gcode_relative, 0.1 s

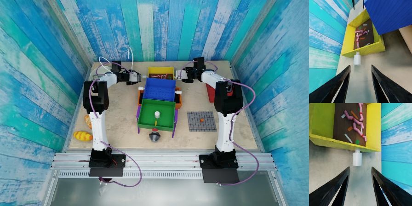R 562 -145 68, 54 50 -68, 78 1 62, 44. L 545 155 67, 38 -77 -51, -81 -2 -58, 46. Camera -108 22 852, 49 3 -87, 1 -100 -2

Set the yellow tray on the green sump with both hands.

T1 G91 G1 X0.0 Y0.0 Z0.0 A0.0 B0.0 C0.0 S44.4
T2 G91 G1 X1.2 Y-0.5 Z-1.6 A0.0 B0.0 C0.0 S44.0
